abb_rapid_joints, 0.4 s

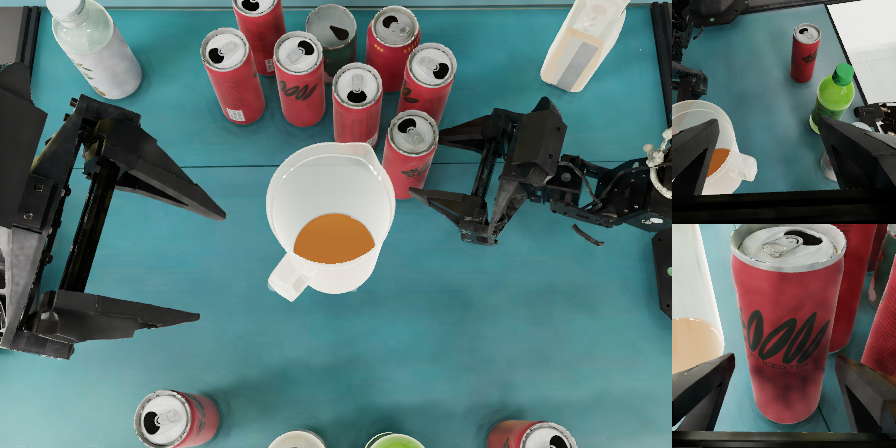R joints -17 15 64 0 -64 1, 121 -93 76, 30 91 -27, 95 -31 0, 64. L joints -10 -31 22 -1 39 1, -67 100 388, -16 -85 -50, -98 18 1, 64. Camera -165 6 807, 28 1 -96, 0 -100 -1
T_ROB_R: MoveAbsJ [-17.2,15.4,64.2,0.1,-63.6,0.7], vmax, fine, tool0;
T_ROB_R: g_MoveTo 63.8;
T_ROB_L: MoveAbsJ [-10.4,-31.3,22.0,-0.7,38.8,0.7], vmax, fine, tool0;
T_ROB_L: g_MoveTo 63.9;

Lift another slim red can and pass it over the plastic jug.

T_ROB_R: MoveAbsJ [-14.4,-7.1,69.9,0.4,-40.4,0.4], vmax, fine, tool0;
T_ROB_R: g_MoveTo 64.6;
T_ROB_L: g_MoveTo 64.6;
